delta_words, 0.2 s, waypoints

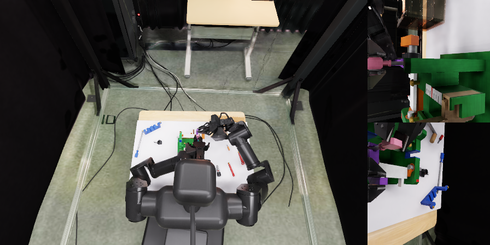R 111 1202 565, -87 49 4, 2 -3 100, 10. L 97 1178 503, 1 50 87, -100 0 1, 17. Camera 1337, 1 89 46, 100 -1 0

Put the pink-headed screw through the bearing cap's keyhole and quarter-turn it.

R left 1 tipaway 0 close 10 L down 6 tipaway 0 close 17
